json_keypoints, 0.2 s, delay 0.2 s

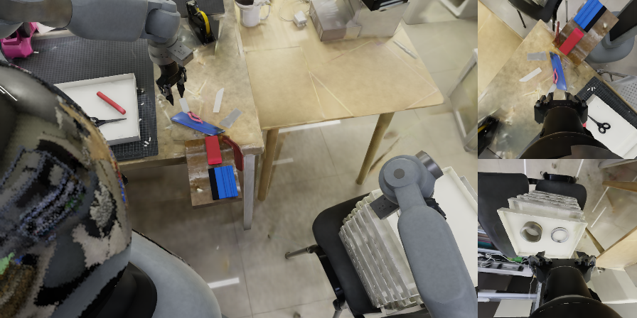R 586 -366 100, 48 -31 -82, 54 84 0, 101. L 551 374 78, 2 0 -100, -99 15 -3, 38. Camera 9 -168 950, 45 26 -86, 51 -86 0
{"right": {"points": [527.6, -328.9, 197.7, 552.9, -416.7, 99.4, 618.4, -315.4, 99.7]}, "left": {"points": [547.7, 374.0, 197.5, 522.1, 377.8, 76.8, 579.3, 369.2, 78.3]}}

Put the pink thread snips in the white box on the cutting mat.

{"right": {"points": [527.6, -328.9, 197.7, 552.6, -417.4, 99.4, 618.8, -315.1, 99.8]}, "left": {"points": [553.4, 355.9, 196.9, 527.4, 359.5, 76.3, 584.7, 350.9, 77.6]}}
